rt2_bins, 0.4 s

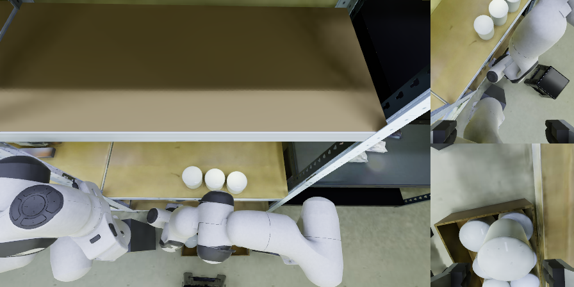R 80 131 -252, -4 -34 -94, 99 -13 0, 65. L 33 224 442, 2 -2 -100, -81 -59 0, 78. Camera -23 -48 1092, 41 0 -91, 2 -100 1

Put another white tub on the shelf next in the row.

0 128 129 95 129 118 124 0 128 128 128 128 128 128 0
